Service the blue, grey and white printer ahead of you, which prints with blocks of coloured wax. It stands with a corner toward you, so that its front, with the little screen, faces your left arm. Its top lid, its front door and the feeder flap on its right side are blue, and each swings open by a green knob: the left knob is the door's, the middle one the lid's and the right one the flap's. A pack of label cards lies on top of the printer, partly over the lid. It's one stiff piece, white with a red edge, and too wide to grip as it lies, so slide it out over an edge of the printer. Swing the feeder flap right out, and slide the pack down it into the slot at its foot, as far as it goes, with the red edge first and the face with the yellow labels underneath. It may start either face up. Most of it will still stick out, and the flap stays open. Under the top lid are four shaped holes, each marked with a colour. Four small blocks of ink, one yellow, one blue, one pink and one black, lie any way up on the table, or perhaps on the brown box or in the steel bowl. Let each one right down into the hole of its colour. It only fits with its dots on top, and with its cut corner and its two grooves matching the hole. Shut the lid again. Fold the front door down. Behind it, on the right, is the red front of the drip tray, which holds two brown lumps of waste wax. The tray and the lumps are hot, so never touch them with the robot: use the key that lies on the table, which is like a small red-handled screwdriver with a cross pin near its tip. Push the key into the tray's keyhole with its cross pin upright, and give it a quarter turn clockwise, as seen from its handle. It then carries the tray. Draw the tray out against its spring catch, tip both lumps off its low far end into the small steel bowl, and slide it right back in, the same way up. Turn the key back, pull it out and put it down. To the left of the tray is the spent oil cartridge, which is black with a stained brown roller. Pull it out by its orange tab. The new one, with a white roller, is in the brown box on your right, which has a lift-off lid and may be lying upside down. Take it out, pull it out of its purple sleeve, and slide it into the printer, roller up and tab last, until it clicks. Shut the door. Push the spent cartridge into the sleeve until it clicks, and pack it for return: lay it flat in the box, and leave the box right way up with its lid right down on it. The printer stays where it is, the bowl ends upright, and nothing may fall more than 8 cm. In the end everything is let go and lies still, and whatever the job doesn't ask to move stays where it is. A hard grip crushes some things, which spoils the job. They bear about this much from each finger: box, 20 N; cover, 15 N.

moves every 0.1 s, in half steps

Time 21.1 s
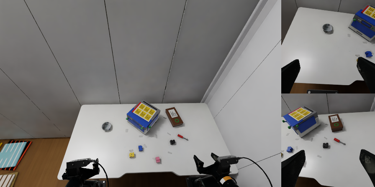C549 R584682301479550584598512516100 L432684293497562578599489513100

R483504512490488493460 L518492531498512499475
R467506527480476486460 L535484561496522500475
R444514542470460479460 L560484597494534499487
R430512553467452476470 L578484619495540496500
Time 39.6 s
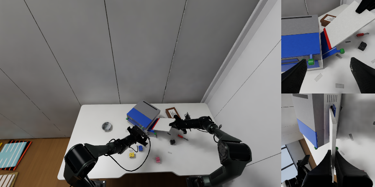C549 R552708358427563527553577463005 L507708347559550563573500432076

R485510508489502508496
R493500505497500505496
R496498505
R496498503
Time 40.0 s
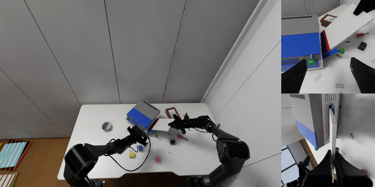C549 R551709359427563526552576461005 L507708347559550563573500432076

R496500503
R496500503
hold
hold
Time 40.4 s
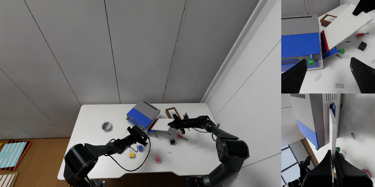C549 R550709359426562525550577460005 L507708347559550563573500432076

hold
hold
hold
R496510503
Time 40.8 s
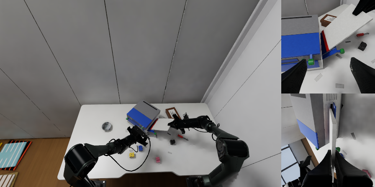C549 R550709359425562525550577461005 L507708347559550563573500432076

R491520505500502500496
R489524508
R489524510
R491524509
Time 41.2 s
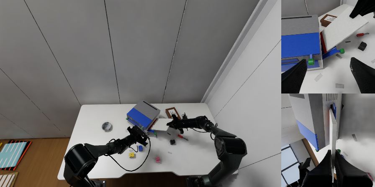C549 R549711360425561525549578461005 L507708347559550563573500432076

R492520512
R496514513
R504508515
R501508512503504495496
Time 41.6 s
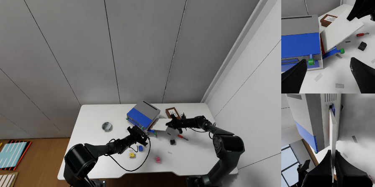C549 R548713361425561525549577460005 L507708347559550563573500432076

R497508505505508494496
R493510501505510494496
R491512496505510494496
R490508493506510492496
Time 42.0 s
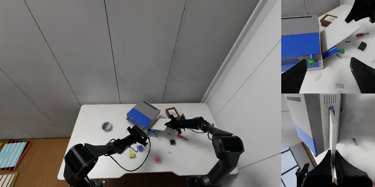C549 R546715362427562529549577460005 L507708347559550563573500432076

R494504495505506494496
R499502497504504495496
R502500496
R504500495
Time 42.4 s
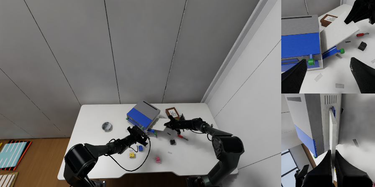C549 R545715362428562531550577460005 L507708347559550563573500432076

R504500495
R504500497
hold
hold
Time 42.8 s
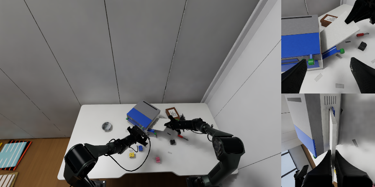C549 R546715362429563532550577461005 L507708347559550563573500432076

hold
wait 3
R496502498
R492504498501502498496
R487506498503504499496
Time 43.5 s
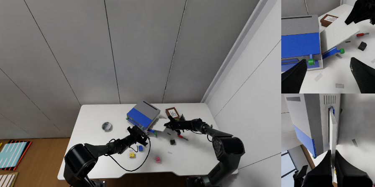C549 R545716361430563533551577461005 L507708347559550563573500432076

R487506500
R488506503
R488506506
R489510508
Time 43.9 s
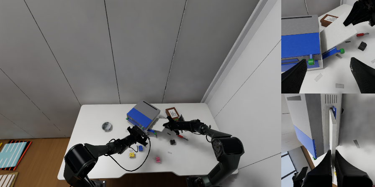C549 R543716362431563535550577461005 L507708347559550563573500432076

R489514510
R489514508
R489512510
R486512511
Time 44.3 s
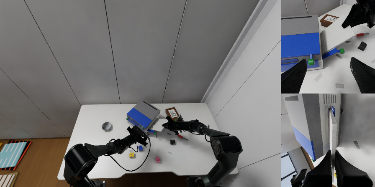C549 R542718362431563535550577460005 L507708347559550563573500432076

R488510512
R486510511
R486512511
R486510511
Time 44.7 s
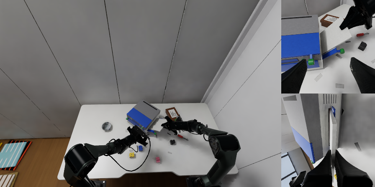C549 R541719363431563535550577460005 L507708347559550563573500432076

R488510512
R488510512
R488510512
R489510510
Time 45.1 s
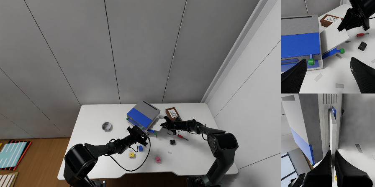C549 R540721364431563535550577460005 L507708347559550563573500432076

R492506507
R493504505
R495502506
R495502506
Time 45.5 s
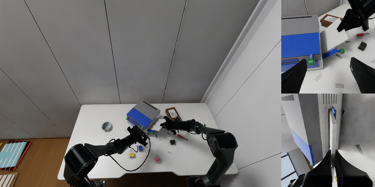C549 R539721365431563535551577461005 L507708347559550563573500432076

R496502505
R496502503
R496500503
R500500500
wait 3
R500500500500500500514 L498510519490496511460
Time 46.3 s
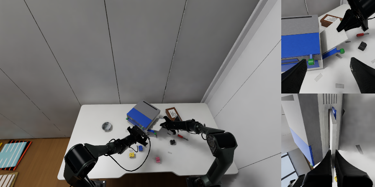C549 R539721365431563535551577461006 L507708347559551563574500432068

R500500500500500500514 L494520535480492519460
R515486492500500500510 L487528545465488532475
R530472483 L479538543455486538493
R543462474 L474540527451488538500
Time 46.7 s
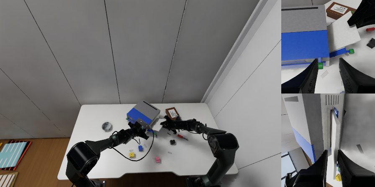C549 R541718365430562535550578462018 L506709355546568557577501437036

R551460467 L470540512451492537500
R532470456508484488540 L474532499461496530500
R512478446518468480540 L479526492468500525500
R501484434532448471525 L486520491480500515500
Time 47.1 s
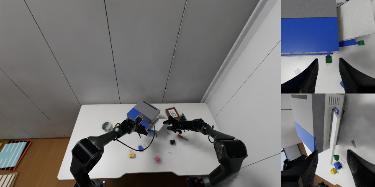C549 R546713360431564533558577472055 L502712357532584543579501439036

R495486422541434464506 L493516492488502507500
R498488417546428460500 L496514494494500504500
R502492417546426460500 L500512496
R510496418546426460500 L500512496
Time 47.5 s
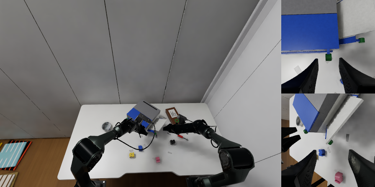C549 R546710348433571524574564518058 L502713356531586541579501439036

R516498421546426460500 L499512497
R521500424546426460500 L499508497
R525502425546424460500 L498504499
R530504428544424459500
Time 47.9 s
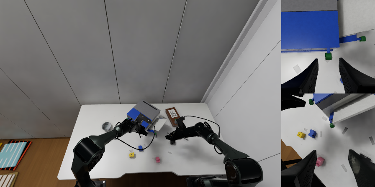C549 R548708338441579517568538563058 L502714356530586540579500439036

R534506430544424459500
R536508438539430461500
R535508446535438464500
R531508459527452471500
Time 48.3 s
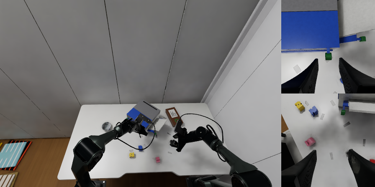C549 R553708329451586514542509590058 L502714356530586540579500439036

R526508468520462476500
R517506479511478485500
R511506485506490492500
R507506490
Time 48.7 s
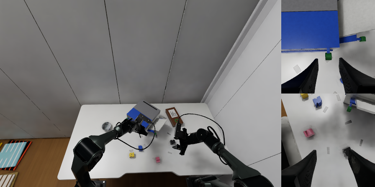C549 R555708327455588514530501595058 L502714356530586540579500439036

R506506492
R505506494
R505504494
R504504495
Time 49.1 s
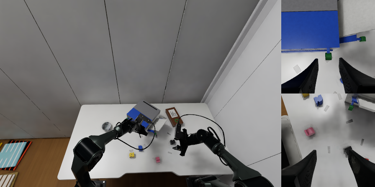C549 R555708326456589513530500596058 L502714356530586540579500439036

R504502497
hold
hold
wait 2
L505510504
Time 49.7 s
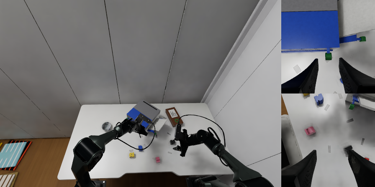C549 R555709325456589513530500596058 L502714356530586540579500439036

L506522510
L511528514
L514528518
L514522518
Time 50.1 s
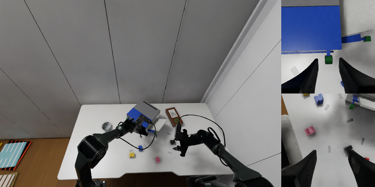C549 R555709325456589513530500596058 L503719357529587539579500439036

L511514514
L508506511503500499490
L505500507503500499490
L504496506503500499494
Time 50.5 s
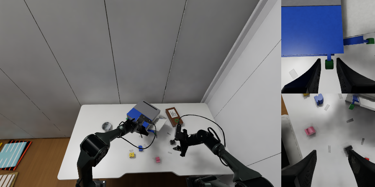C549 R555709325456589513530500596058 L504721358529587539580500439026

L503496504
L503498504
L503498504
L503498504503500499494
L503498504503500499494
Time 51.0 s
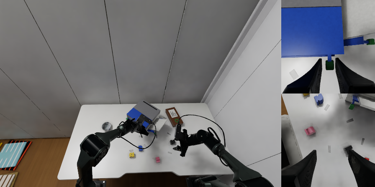C549 R555709325456589513530500596058 L504721359529587540580501439022

hold
hold
hold
hold
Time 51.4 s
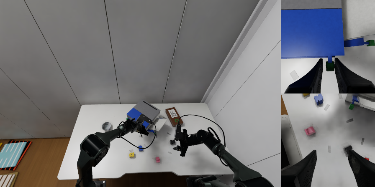C549 R555709325456589513530500595058 L504721359529587540580501440020

L501500498498500499486
L501500498498500499486
L499500497500502500494
L498502499500500500494
L498500499500500500494
L498488499
L498474499
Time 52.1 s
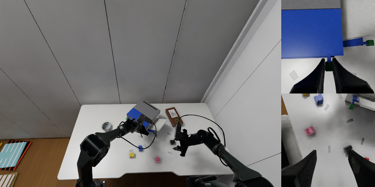C549 R555709325456589513530500595058 L504721359530587540579501439013

L498458499
L500442500
L505434504
L506434510
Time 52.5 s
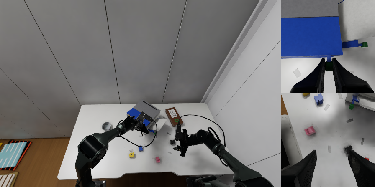C549 R555709325456589513530500595058 L504714359529587539579501439013

L511434514
L515434520
L520436527
L523438531
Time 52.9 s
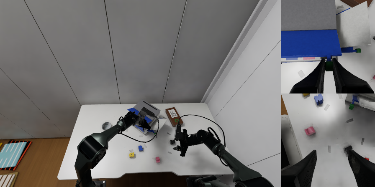C549 R555709325456589513530500595058 L507704363529587540579501439013

L525450532
L525460532
L526466534
L527470535
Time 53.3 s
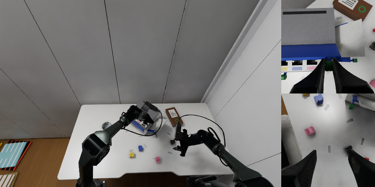C549 R555709325456589513530500595058 L512697369530586541579501439013

L529476536501500498490
L528482538504500497490
L529486541510500494490
L531490542514500489490
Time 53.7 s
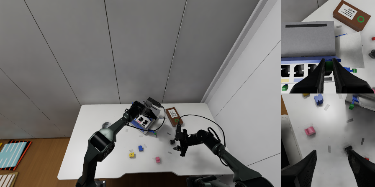C549 R555709325456589513530500595058 L517694375532584543579501439013

L532496544518500486490
L536500546519500484490
L533506542518500486490
L530510539517500488490
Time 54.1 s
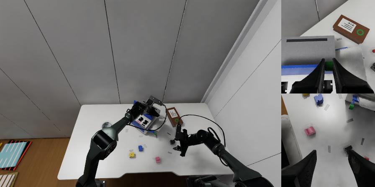C549 R555709325456589513530500595058 L522694382539576552579501439013

L524510529513500491490
L516510521511500492490
L507506512504500495490
L504504506
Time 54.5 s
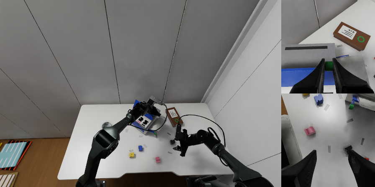C549 R555709325456589513530500595058 L525696386542572555579501439013

hold
hold
hold
L500502500500500500514
L500502500500500500509
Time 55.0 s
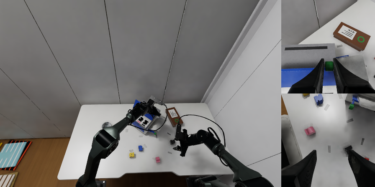C549 R555709325456589513530500595058 L525696386542572555579501439019

L500502500500500500516
L500500500500500500510
L489480486500498500505
L478462472
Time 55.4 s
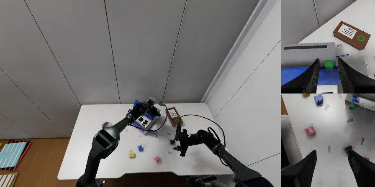C549 R555709325456589513530500595058 L525696385542572555579501439031

L445480462496500503527
L420504459495500506527
L389538449490502511514
L373554441488500512500
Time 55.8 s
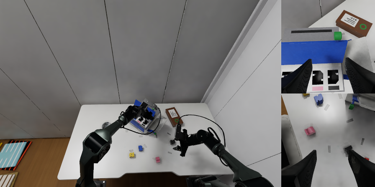C549 R555709325456589513530500595058 L511698377539577551579500439057

L380550436489500510500
L393542436490500506500
L423526448494500504500
L445518458496500503500
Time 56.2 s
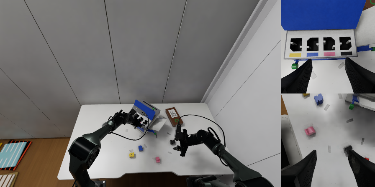C549 R555709325456589513530500595058 L493706367535582545579500439057

L472506475
L487498489
L495494497
L498492499
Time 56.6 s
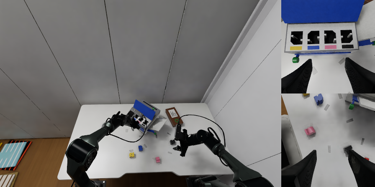C549 R555709325456589513530500595058 L491707365535582545579500439057

L499494497
L499494497
L499496497
hold
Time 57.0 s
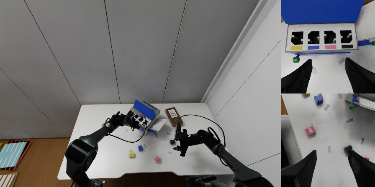C549 R555709325456589513530500595058 L491706364535582545579500439057

hold
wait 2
L487526489516508512495
L475552479531518524495
L468568451544534528500
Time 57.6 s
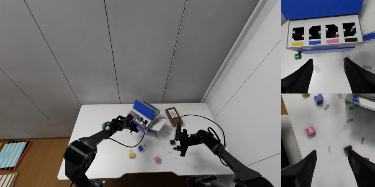C549 R555709325456589513530500595058 L487712362532580551576511436053

L467566435549540523500
L481538451536534513500
L501528429521540497500
L511530399511548485500
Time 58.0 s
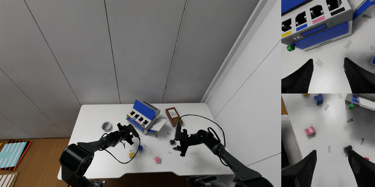C549 R555709325456589513530500595058 L483720350538572558560529425053

L514554369493554483500
L516568361476558484500
L510568376465552490500
L502572385461548494500
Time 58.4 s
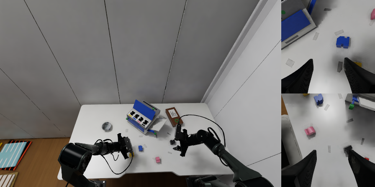C549 R555709325456589513530500595058 L484729330558573536536517408053

L496558407463538498500
L492544425469528501500
L494526453479516501500
L497516474487508500500
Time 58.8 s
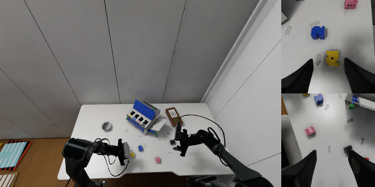C549 R555709325456589513530500595058 L484735320563576517522503403053

L498512486493502501500
L499510493
L499508493
L498508495
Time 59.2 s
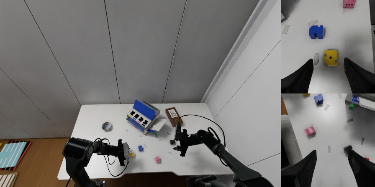C549 R555709325456589513530500595058 L484736319563576516522502402053

L498506495
L500506496
L499504497
hold
